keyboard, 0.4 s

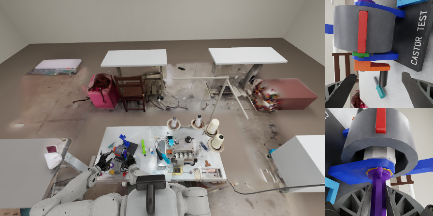R -331 1139 481, -47 30 83, 13 -91 40, 16. L -464 1132 454, 27 49 83, -3 87 -50, 68. Camera 1216, -2 75 66, 100 2 0

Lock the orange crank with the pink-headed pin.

R> x15 L> a14 r11 s58 k16 q25 l21 x12
